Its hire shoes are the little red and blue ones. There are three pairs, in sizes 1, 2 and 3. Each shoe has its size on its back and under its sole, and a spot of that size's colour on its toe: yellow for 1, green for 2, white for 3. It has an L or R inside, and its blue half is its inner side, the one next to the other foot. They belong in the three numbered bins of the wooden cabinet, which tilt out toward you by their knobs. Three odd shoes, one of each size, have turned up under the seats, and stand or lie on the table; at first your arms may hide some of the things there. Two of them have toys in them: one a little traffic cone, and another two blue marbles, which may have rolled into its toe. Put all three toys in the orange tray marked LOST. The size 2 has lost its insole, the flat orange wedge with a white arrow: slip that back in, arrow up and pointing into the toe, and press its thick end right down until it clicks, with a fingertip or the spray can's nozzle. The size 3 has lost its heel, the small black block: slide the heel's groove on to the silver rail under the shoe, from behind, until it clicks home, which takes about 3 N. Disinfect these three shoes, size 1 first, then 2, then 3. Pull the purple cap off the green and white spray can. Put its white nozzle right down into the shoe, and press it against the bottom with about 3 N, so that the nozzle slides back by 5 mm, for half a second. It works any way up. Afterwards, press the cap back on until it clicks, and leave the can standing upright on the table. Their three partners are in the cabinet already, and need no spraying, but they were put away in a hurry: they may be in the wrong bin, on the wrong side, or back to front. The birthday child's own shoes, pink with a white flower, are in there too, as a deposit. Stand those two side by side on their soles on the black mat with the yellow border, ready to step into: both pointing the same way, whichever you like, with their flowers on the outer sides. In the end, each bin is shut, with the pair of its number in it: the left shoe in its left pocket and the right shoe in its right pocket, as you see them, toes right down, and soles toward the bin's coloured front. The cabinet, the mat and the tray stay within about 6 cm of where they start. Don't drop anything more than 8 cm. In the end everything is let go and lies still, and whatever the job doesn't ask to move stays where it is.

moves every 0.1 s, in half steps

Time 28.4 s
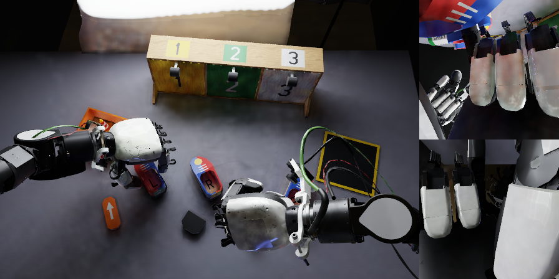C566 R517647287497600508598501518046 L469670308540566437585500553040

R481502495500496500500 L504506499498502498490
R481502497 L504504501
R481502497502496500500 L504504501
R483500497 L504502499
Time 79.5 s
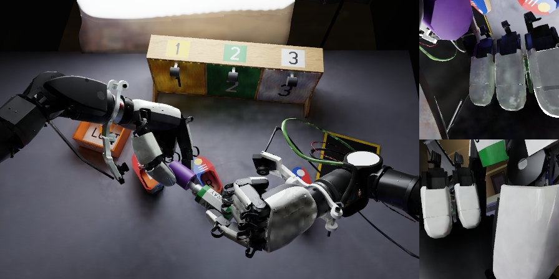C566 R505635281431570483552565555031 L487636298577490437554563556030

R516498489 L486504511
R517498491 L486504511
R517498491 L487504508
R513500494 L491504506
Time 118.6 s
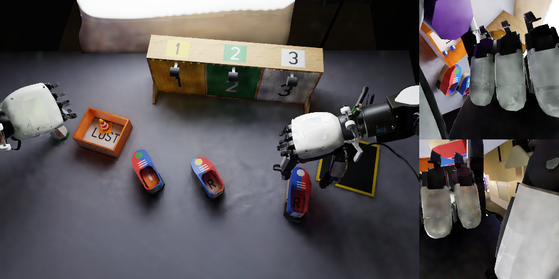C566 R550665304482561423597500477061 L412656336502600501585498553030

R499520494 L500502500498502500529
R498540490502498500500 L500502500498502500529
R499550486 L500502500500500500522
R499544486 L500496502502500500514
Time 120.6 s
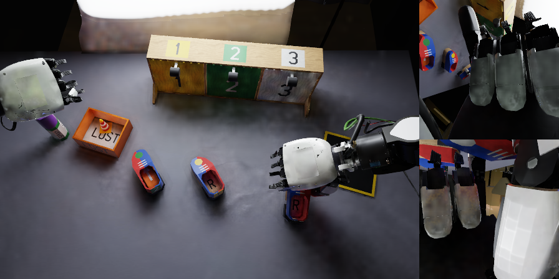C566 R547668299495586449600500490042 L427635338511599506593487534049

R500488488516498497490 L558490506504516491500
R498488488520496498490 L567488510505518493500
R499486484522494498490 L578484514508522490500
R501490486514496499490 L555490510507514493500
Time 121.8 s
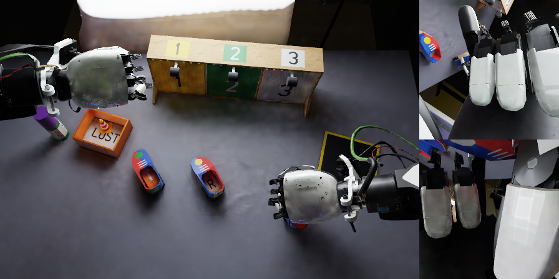C566 R545663294499599485600501502042 L460632343519598508598481503049

R505496481512498498490 L555506514501512504500
R503494485518496501490 L556510518501512508500
R505496483516496499490 L561508521501512508500
R505498481512496498490 L558508516501512506500
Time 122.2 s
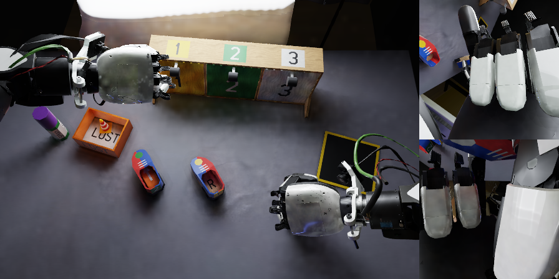C566 R545662292500600496600500505042 L470634346515599506599485495049

R502496479520494500490 L532504510501506504500
R503494473529492503490 L511502504
R508500464531490501490
R509504460526490499490
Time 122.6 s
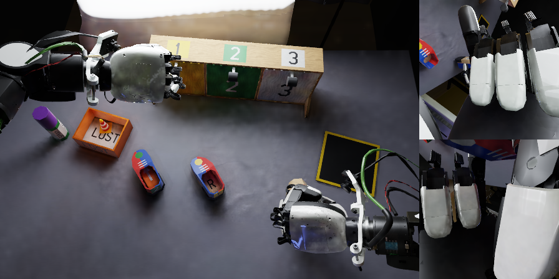C566 R545660289497598521599501511042 L475635347514599506599486492049

R508506468514494499490
R504510477
R500512488
R498512490
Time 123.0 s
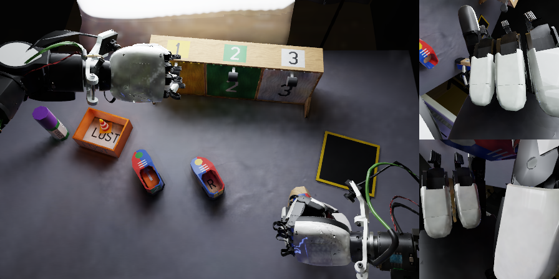C566 R546661286497597525599500513042 L475635347514599506599486492049

R503512493
R505512495
R505512495
R503512495
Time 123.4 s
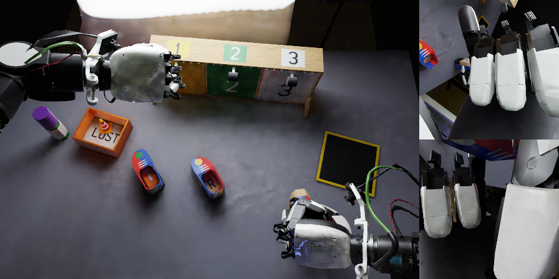C566 R546662285496597526599501513042 L475635347514599506599487492049

R503512495
R503512493
R503510493
R503512493
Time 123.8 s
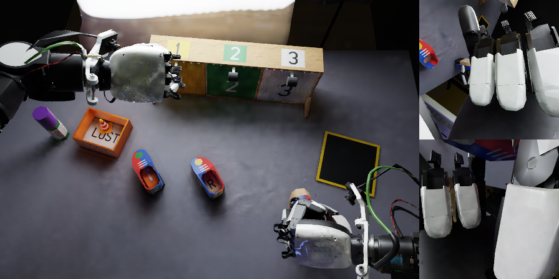C566 R546662286495596526599501514042 L475635347514599506599487492049

R503512493
R501510494
R501510494
R503510493
R503510493
R503510493
R505514493
R506518491
R504518491
R504518491493500497490
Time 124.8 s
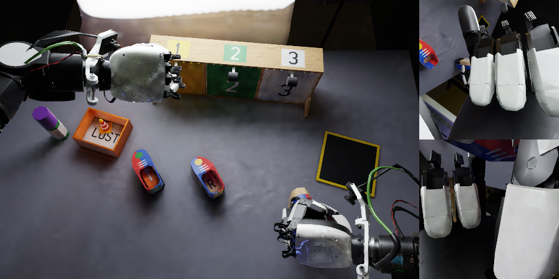C566 R546662286494596527599502514042 L475635347514599506599487492049

R501502494493500497490
R495484497493502495490
R496488509482504493490
R494492523473502495490
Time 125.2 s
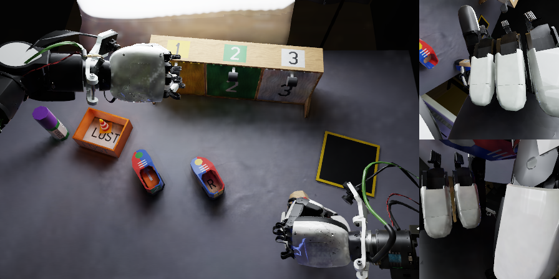C566 R546662284498598518599500513042 L475635347514599506599487492049

R493492540471504499490
R492492546473504499490
R492492546473502499490
R491492548474502501490
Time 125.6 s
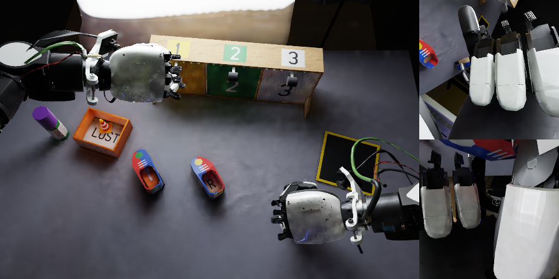C566 R546664289502599488600499509042 L475635347514599506599487492049

R490496547474500501490
R489498543472500501490
R488500537470498501490
R488504535470498501490
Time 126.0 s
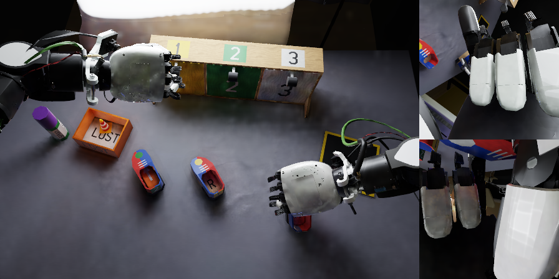C566 R545665294503595468600499507042 L475635347514599506599487492049

R490506534469498499490
R492508532467500500490
R493512530467500500490
R495516527465500500490
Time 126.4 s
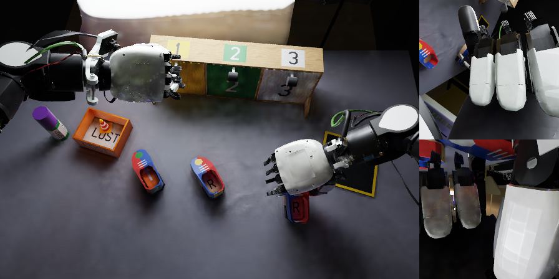C566 R545667298504584446600499506042 L475635347514599506599487492049

R494516525465500500490
R494518525465500500490
R496518523466500502490
R498520521465500500490
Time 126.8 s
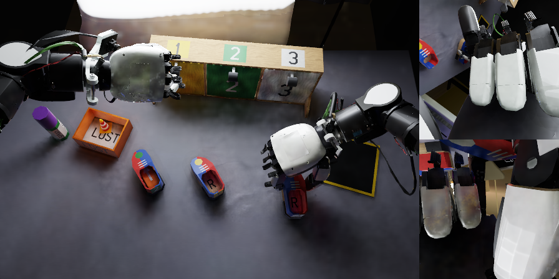C566 R545671302503566425600499504042 L475635347514599506599487492049

R497518515480498502490
R494514511
R494504503501498504524
R498500500502498502524
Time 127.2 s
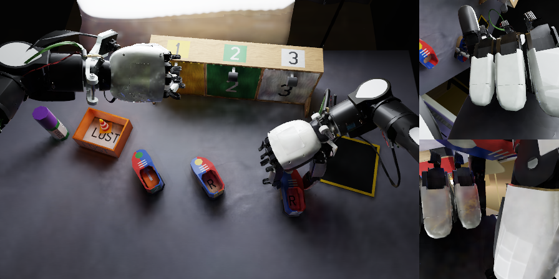C566 R544673304503561421600500504046 L475635347514599506599487492049

R500498502502498500516
R502496502502498502511
R502494502502498502507
R502494502500498502506
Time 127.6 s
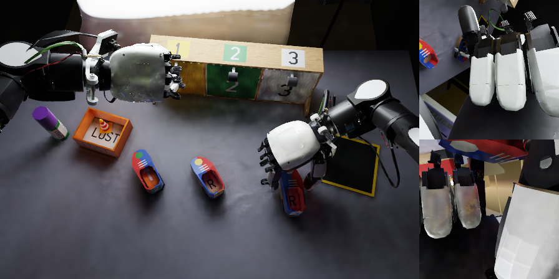C566 R544674304503561421600500504055 L475635347514599506599487492049

R502496502500500502505
hold
R503464504
R505432505504502499500
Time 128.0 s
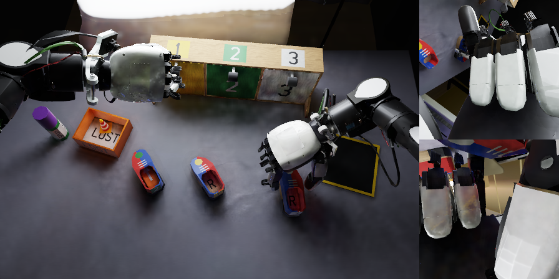C566 R544671303504561421600499505056 L475635347514599506599487492049

R501410516520500509488
R505410526533498516488
R507420529537500516492
R508430533537502514500
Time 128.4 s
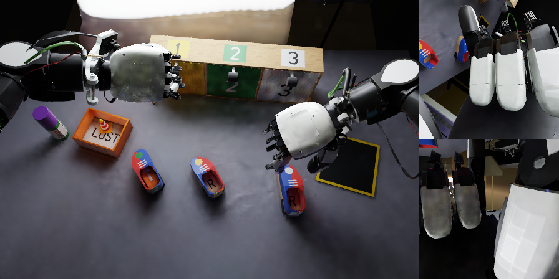C566 R543655308499576435599507507049 L475635347514599506599487492049

R507438539537506512500
R506444542536508510500
R504450546538508507500
R504454546538508507500
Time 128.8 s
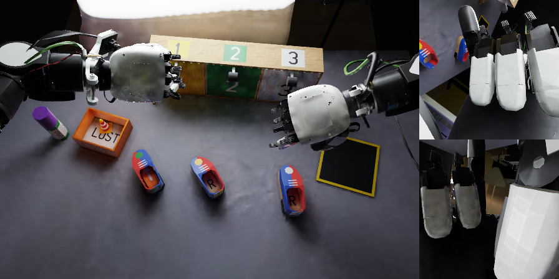C566 R543645317492590457599512506049 L475635347514599506599487492049

R503460548538510507500
R503464550538510505500
R505470552537512501500
R503472552537512501500
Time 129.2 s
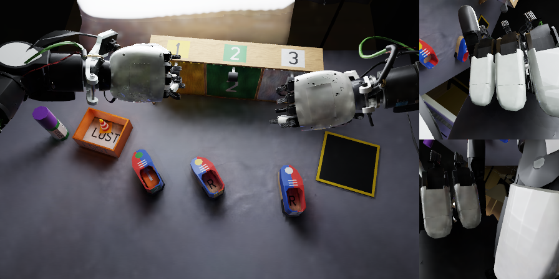C566 R543639328487598483599513503049 L475635347514599506599487492048

R502482532522508500500
R503492528518506499500
R502496534522506496500
R504498536520508496500
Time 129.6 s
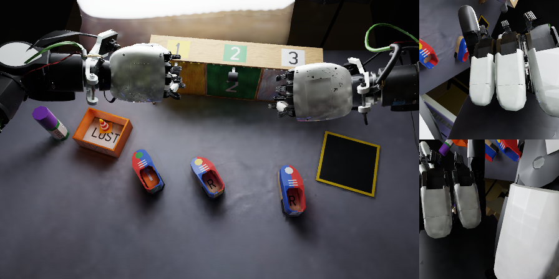C566 R543637335488599499599512501049 L475635347514599506599487492048

R501500528515506495500
R500504520513504496500
R497504517511504496500
R496504513508502497500
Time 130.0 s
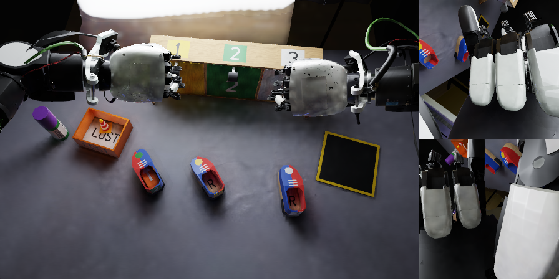C566 R544637339491599508600509499049 L475635347514599506599487492048

R496504513508502497500
R496506513508502497500
R496506513508502497500
R493504507
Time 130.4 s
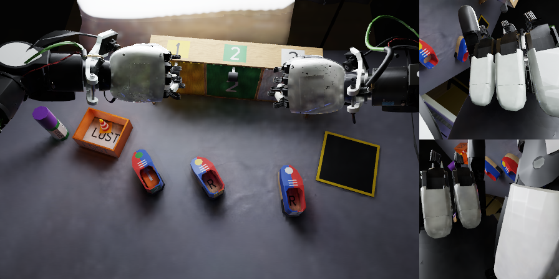C566 R544637342493599514600507497049 L475635347514599506599487492048

R496504503
hold
hold
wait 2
R499512516513502494500 L523512514501504508500
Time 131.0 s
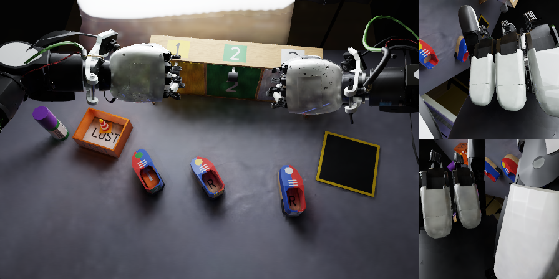C566 R544637343494599516600506497049 L475635347513599506599488492048

R500522535524506487500 L546524530501506516500
R499524529518508489500 L552522527503506514500
R498530523505504495500 L542530527502506512500
R499534527 L521542529501504514500
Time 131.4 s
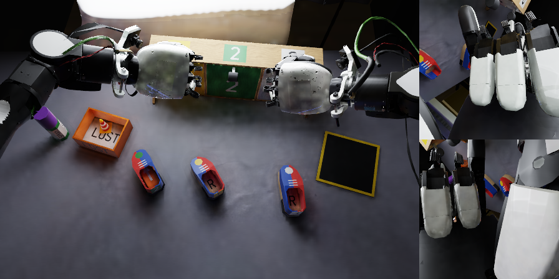C566 R544642348500597526600501495049 L483640353504600507599497488048

R503538530 L508540531500500510500
R507538529 L506534523
R503524518 L506530519
R501512506 L504528520
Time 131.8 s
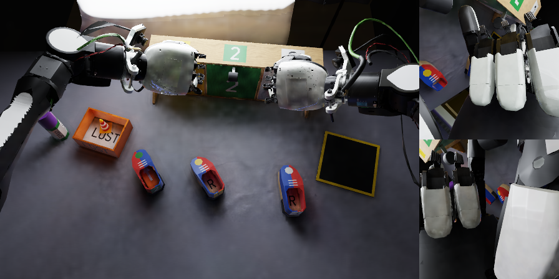C566 R545647353501597526600501494049 L483645358501600507599500489048

R498502500500500500462 L502518512500500500462
R500500500500500500462 L501508504500500500462
R500498500500500500473 L502504498500500498473
R502498500500500500491 L502502498500500498490
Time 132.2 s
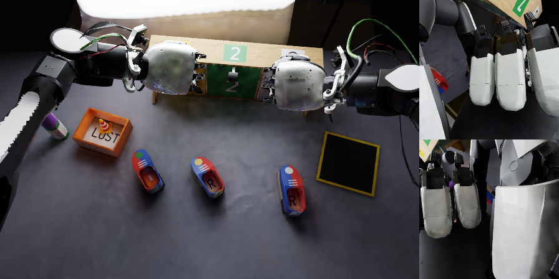C566 R544647352501597526600501495018 L483647359501600508599500489019

R502500502500500500494 L504502497500500498494
R502500502500500500494 L506502497498502500494
R502500500500500500494 L504502497498502500494
R503508473 L495510470
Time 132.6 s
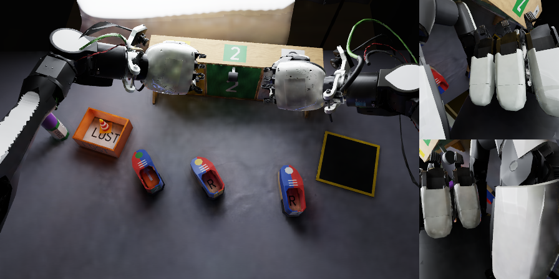C566 R544647352501596526600501495018 L483647359501600508599500489019

R502518445500502498490 L490520443500498500490
R501518447 L492520447
R500528445 L492530445
R500536443 L492536443496500501490
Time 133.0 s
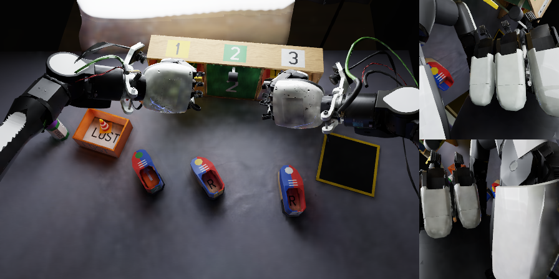C566 R543651344501596528600500494018 L482651350502600509599499490019

R501532451 L493532452494500501490
R502542453 L494538458
R501542461 L496540464
R501546459 L495542462
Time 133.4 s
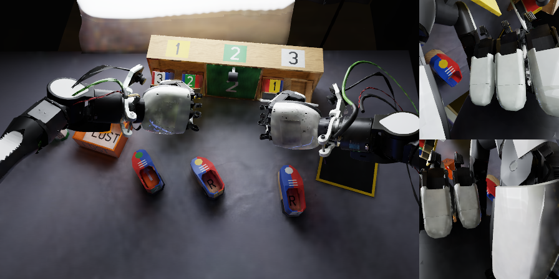C566 R542657336500596527600501495018 L481657342502600508599499490019

R502544467 L497538470494502503490
R500538476 L500532478
R499534482 L501528484
R499528486 L500524488
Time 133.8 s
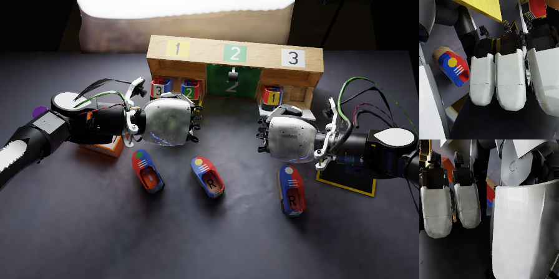C566 R542662333500596527600501495018 L481663339502600506600499490019

R502524489 L500520490
R502522489 L502518489
R503520491 L504518489
R501520492 L504518489
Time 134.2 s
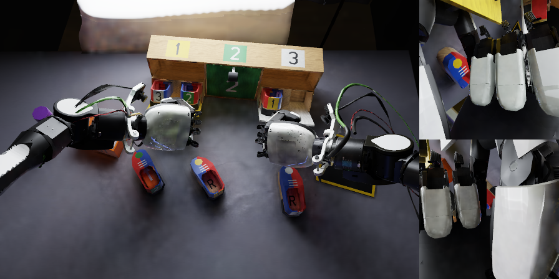C566 R542665331501596526600501494018 L481665337501600506600499490018

R503518491 L504516491
R503514493500500498529 L505512493498502500529
R504508497500500498529 L505508495498502500529
R504506497498500498522 L504504497500502500522
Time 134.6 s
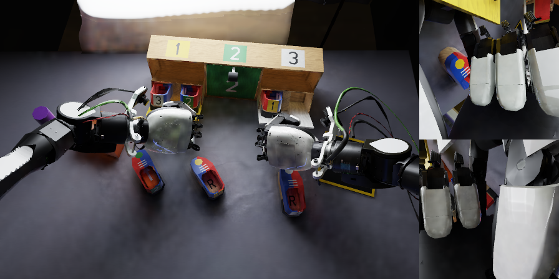C566 R542667330501597526600500494031 L482667336501600505599499490031

R500502500500500500514 L500502498500502500513
R498500500500500500509 L498502498500500500509
R498502498500500500507 L498500500500500500506
R498500498500500500506 L498500500500500500505
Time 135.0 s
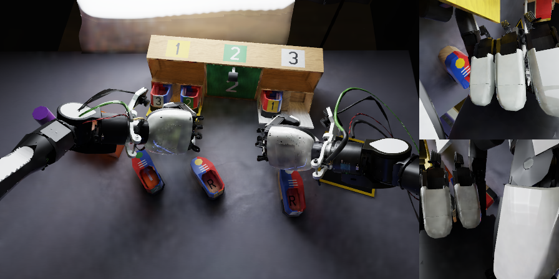C566 R542667330502597526600500494037 L482667336502600505599499489037

R498502500500500500505
R500500500
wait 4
R502478477 L494478479
R500456453 L490454455502500500500
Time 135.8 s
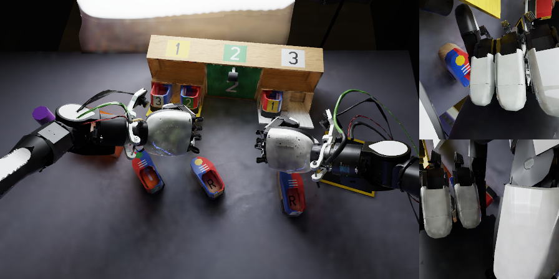C566 R542666327502597525600499494038 L481666333501600505599499489038

R483436452497496507506 L467448451499504496500
R474428468496492511506 L448456463497506492500
R468428481496490513506 L436464473495506493500
R462432503500492512505 L429474491498502498500
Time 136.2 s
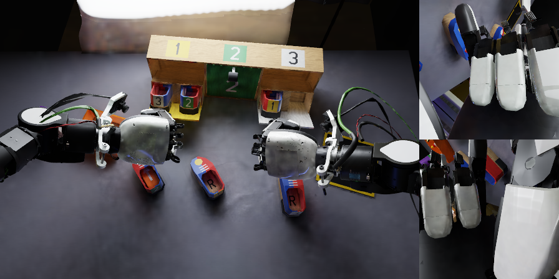C566 R537655321495598521600505499039 L472658326506600502599495485038

R453438521504494509505 L426480507
R447440530506494509505 L424484516503496504500
R459460522505496507500 L447490512
R460466528505496505500 L450492515503496504500
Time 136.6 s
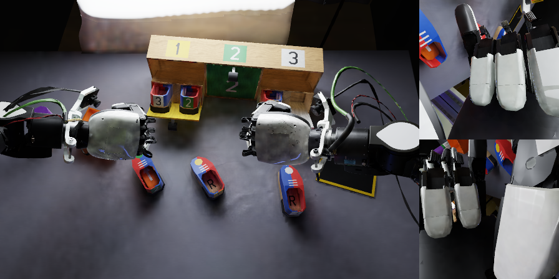C566 R530646325490597523599510502040 L460655328504600503599497487038

R456466538 L445494520503496504500
R446456550505498503500 L433496524503494506500
R459466534505498505500 L455498518503496504500
R460476536504500501500 L481500509
